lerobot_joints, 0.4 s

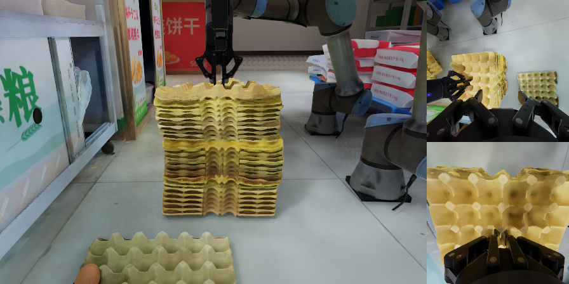R joints 128 -59 57 -100 -75 -51, 479 315 312, -1 31 -95, -100 -1 1, 17. L joints 106 -83 67 -69 -105 17, 466 509 436, -2 -26 -97, 0 97 -26, 87. Camera 443 1166 453, 6 -94 -33, -100 -6 0
{"right_j1.pos": 127.5, "right_j2.pos": -59.0, "right_j3.pos": 57.4, "right_j4.pos": -99.6, "right_j5.pos": -75.5, "right_j6.pos": -50.9, "right_grip.pos": 20, "left_j1.pos": 106.1, "left_j2.pos": -83.0, "left_j3.pos": 66.9, "left_j4.pos": -69.0, "left_j5.pos": -104.5, "left_j6.pos": 17.4, "left_grip.pos": 100}

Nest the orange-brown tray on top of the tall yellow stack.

{"right_j1.pos": 127.5, "right_j2.pos": -59.0, "right_j3.pos": 58.1, "right_j4.pos": -100.2, "right_j5.pos": -75.5, "right_j6.pos": -50.9, "right_grip.pos": 42, "left_j1.pos": 106.1, "left_j2.pos": -83.0, "left_j3.pos": 66.9, "left_j4.pos": -69.0, "left_j5.pos": -104.5, "left_j6.pos": 17.4, "left_grip.pos": 100}
